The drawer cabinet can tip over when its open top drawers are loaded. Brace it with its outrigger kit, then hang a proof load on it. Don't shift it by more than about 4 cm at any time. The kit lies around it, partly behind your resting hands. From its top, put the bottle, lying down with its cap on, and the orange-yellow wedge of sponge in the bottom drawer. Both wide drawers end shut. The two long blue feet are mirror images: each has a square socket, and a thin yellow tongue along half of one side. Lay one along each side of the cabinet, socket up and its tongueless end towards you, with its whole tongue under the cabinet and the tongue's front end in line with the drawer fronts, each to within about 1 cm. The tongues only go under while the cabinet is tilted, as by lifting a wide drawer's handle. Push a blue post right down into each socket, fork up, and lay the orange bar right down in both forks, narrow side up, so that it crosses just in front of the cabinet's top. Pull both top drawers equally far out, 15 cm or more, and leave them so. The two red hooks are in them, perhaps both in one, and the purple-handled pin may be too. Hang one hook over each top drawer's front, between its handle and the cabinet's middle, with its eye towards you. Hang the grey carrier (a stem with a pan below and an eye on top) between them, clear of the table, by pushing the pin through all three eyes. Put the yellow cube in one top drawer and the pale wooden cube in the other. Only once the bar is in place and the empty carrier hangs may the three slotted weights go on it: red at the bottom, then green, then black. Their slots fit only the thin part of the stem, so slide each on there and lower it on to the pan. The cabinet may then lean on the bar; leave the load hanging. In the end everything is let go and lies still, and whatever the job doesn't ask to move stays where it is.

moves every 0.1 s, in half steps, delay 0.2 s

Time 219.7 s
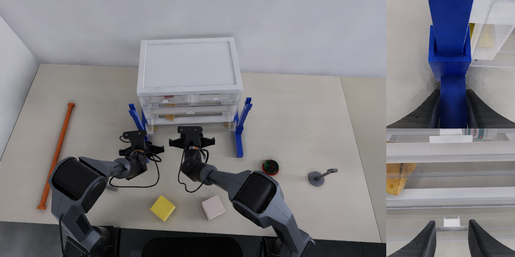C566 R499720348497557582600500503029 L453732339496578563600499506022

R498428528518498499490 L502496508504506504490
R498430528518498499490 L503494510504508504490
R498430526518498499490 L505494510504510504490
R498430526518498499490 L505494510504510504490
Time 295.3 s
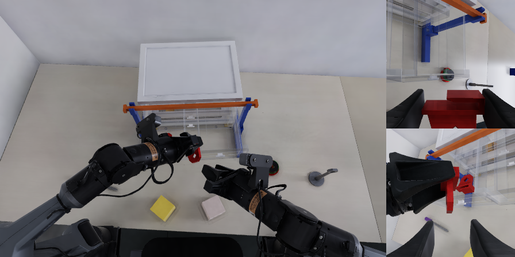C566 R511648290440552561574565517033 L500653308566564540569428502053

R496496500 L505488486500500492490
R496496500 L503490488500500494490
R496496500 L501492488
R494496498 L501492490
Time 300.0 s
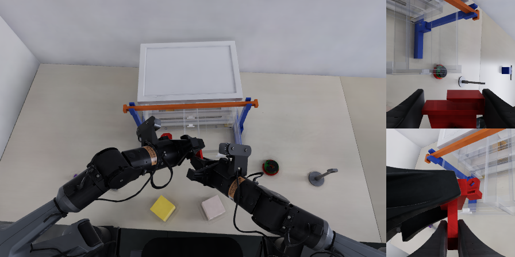C566 R501654298439552560574565519008 L501651306568561540566425503053

L500500500500500500508
R498494500
R498490500
R498492500
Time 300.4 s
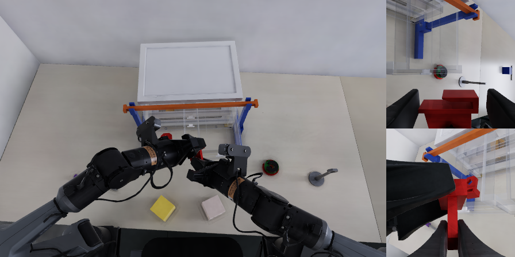C566 R502655297439553559574565518008 L501651306568561540566425503062

R498492500
R498492500
R498492500 L483486489
R498492500 L467470480
R506508500500502494493 L441474488505502510500
R514526501497504486493 L424484501509502521500
R526552500496510472493 L421508521516502533500
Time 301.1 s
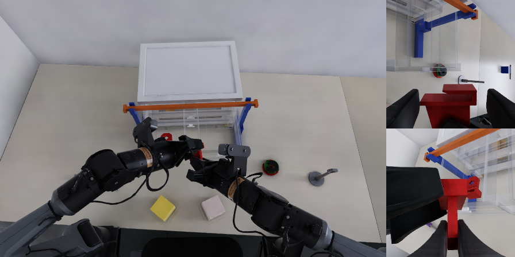C566 R501655297439552559574565519008 L497648304568561541566425502062

R534574500496514462493 L424528533519504541500
R542588499495518454493 L437544544519506547500
R546592501495520452493 L445552545517508549500
R536564502496516464493 L464544534510504535500
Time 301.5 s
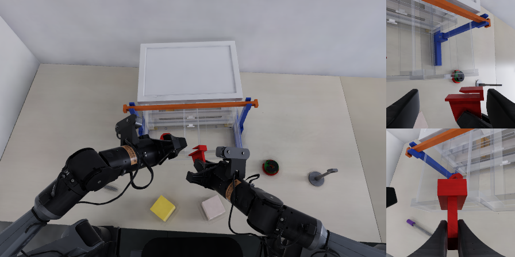C566 R505664297451562561584552514008 L486649308558568546578438494062

R531554508498514472493 L468550532508506538500
R529550514498512474493 L466558534509508542500
R523540521499508480493 L458570539509510550500
R517528523499506486493 L452576539509510552500
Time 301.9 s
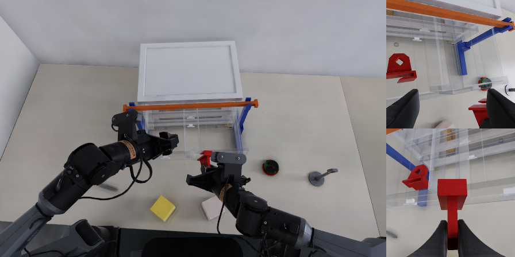C566 R509673298467570563593537507008 L482654313547573549587453486062

R513514517502504492493 L462560528504506540500
R509508509 L467554524502506534500
R506504506 L471550522502506532500
R508504506 L471552522502508532500
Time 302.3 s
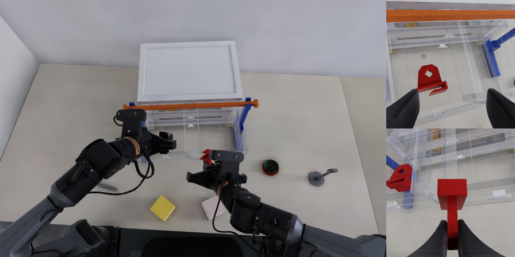C566 R511676300471572563594533505008 L477661318534578552594472480062

R508504506 L477544517502506526500
R508504504 L487538513499504520500
R506504504 L495534512499504516500
R506504504 L497534512501504516500
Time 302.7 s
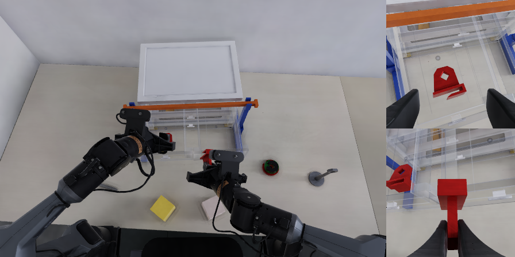C566 R511676300471572563594533505008 L474666320527581552596484476062

R506504504 L501532512501504516500
R506504504 L503530510501504514500
R506504504 L504528508499504512500
R506502504 L504526508499504510500
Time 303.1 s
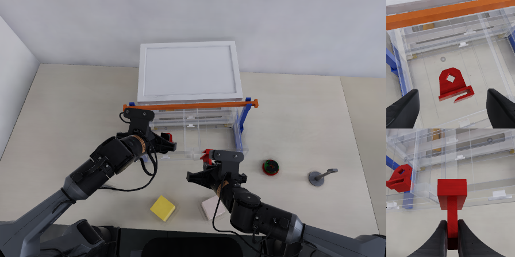C566 R511676300471572563594533505008 L475669321523582553596491473062

R506502502 L502522506498502508500
R504502502 L500518504498502508500
R504502502 L498516502498502506500
L498514502
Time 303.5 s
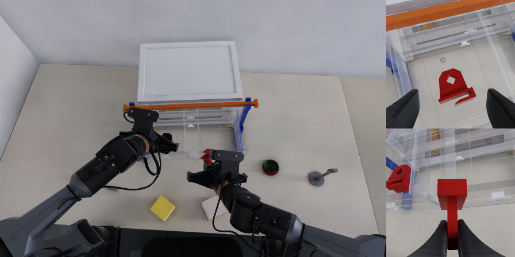C566 R511677300472572563595532506008 L475671322521582553596493472062

L498514502
L498514502
L498514502
L498514502
L498514502
L498512500
L498508500
L498504500
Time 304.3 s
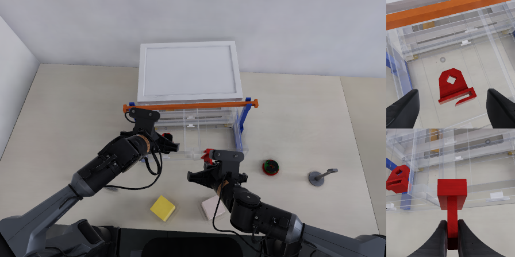C566 R511677301472572563595532505008 L476672322521583552596494472062

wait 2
R502500506
R503500512
R501500516
R497500514498498500493
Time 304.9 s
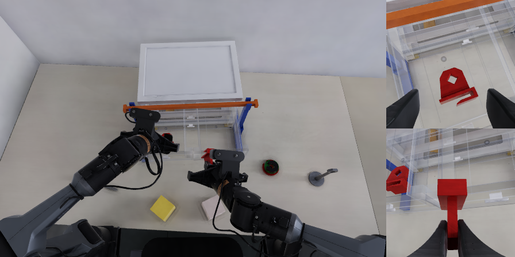C566 R512677302473572564595531504008 L475672322520583552596494472062

R491498511
R489500509
R487500511498496502493
R487504511
